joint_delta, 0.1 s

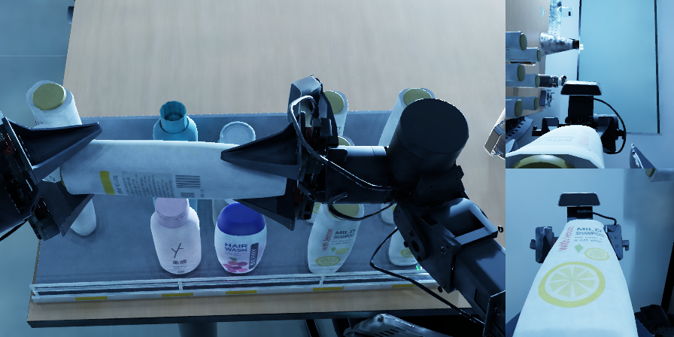R joints 20 91 69 24 -69 91, 328 -8 332, 1 100 -1, -2 -1 -100, 59. L joints -7 71 54 17 51 -86, 345 131 341, 54 -84 0, -2 -1 100, 73. Camera 5 1 872, 52 -4 -85, -1 -100 4

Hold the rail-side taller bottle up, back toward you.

R501500498530520331459 L498501474514523499512
